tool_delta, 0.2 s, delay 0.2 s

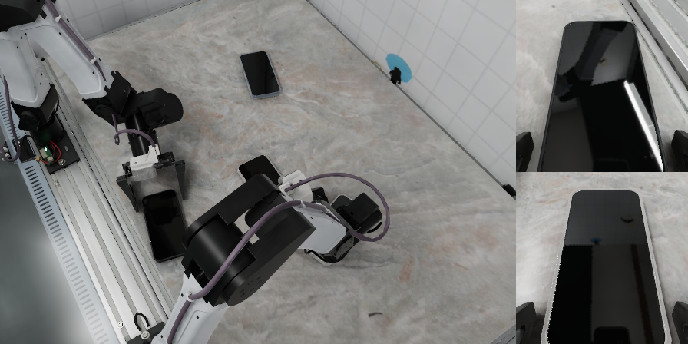R 53 819 432, -43 56 71, 86 0 52, 93. L -199 819 443, 25 55 -80, -96 0 -29, 93. Camera 832, 0 85 53, 100 0 0

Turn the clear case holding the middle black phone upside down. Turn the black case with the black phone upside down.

R494497501501497503490 L492502499502496498490
